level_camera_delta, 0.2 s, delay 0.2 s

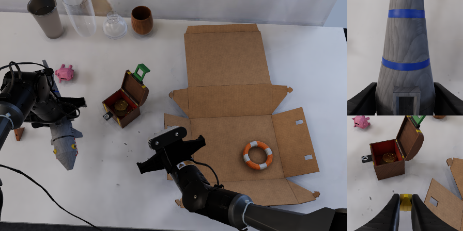R -19 718 290, -38 52 77, 90 2 43, 11. L -283 739 349, -4 99 15, 96 0 29, 54. Camera 857, 2 90 44, 100 -2 0

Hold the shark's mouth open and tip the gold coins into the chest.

R530497477493512496489 L478523454491510498484
